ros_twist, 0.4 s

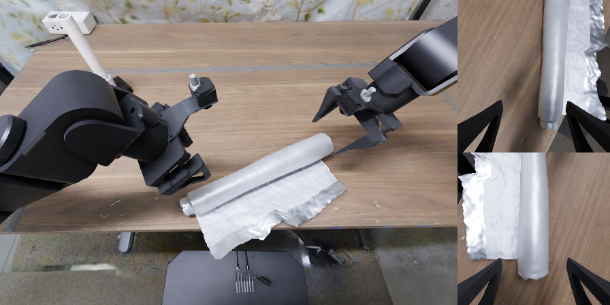R 449 -165 94, -8 47 -88, 89 44 16, 73. L 381 85 116, 20 -46 -87, -87 -49 6, 72. Base. Camera 219 25 412, 51 1 -86, 1 -100 0

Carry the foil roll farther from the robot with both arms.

right_twist: {linear: {x: 0.000, y: 0.000, z: 0.000}, angular: {x: 0.00, y: 0.00, z: 0.00}}
right_gripper: {position: 0.073}
left_twist: {linear: {x: -0.029, y: -0.063, z: -0.025}, angular: {x: 0.10, y: 0.09, z: -0.08}}
left_gripper: {position: 0.073}
cmd_vel: {linear: {x: 0.000, y: 0.000}, angular: {z: 0.000}}
